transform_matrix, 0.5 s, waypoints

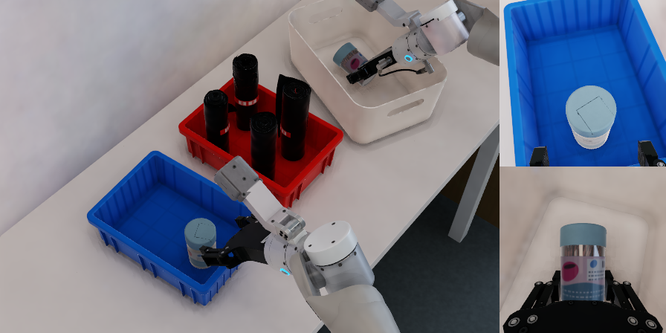R 711 -250 33, 60 -5 -80, -9 -100 0, 44. L 599 255 130, 78 -4 -63, -5 -100 0, 66. Camera 161 683 1048, 42 -47 -78, -74 -67 0
right matrix: 0.793 -0.086 0.604 0.711 -0.067 -0.996 -0.054 -0.250 0.606 0.002 -0.796 0.033; gripper: 0.044
left matrix: 0.628 -0.045 0.777 0.599 -0.026 -0.999 -0.037 0.255 0.778 0.003 -0.629 0.130; gripper: 0.066

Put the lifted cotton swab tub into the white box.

right matrix: 0.798 -0.086 0.597 0.711 -0.068 -0.996 -0.053 -0.250 0.599 0.002 -0.801 0.032; gripper: 0.066
left matrix: 0.628 -0.045 0.777 0.608 -0.026 -0.999 -0.037 0.255 0.778 0.003 -0.629 0.121
